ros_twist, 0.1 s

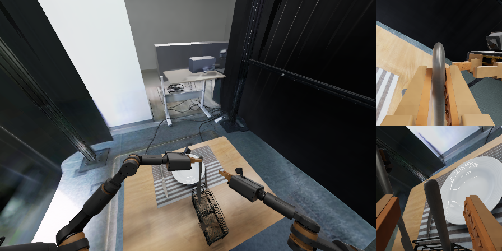R 429 -158 226, 69 68 -26, 36 -63 -69, 36. L 475 -48 259, 15 -96 -24, -75 -27 61, 6. Base. Camera 145 -1 741, 77 0 -64, 0 -100 0

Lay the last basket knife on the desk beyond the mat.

right_twist: {linear: {x: 0.000, y: 0.000, z: 0.000}, angular: {x: 0.00, y: 0.00, z: 0.00}}
right_gripper: {position: 0.036}
left_twist: {linear: {x: 0.018, y: 0.037, z: 0.041}, angular: {x: -0.26, y: 0.39, z: 0.05}}
left_gripper: {position: 0.000}
cmd_vel: {linear: {x: 0.000, y: 0.000}, angular: {z: 0.00}}
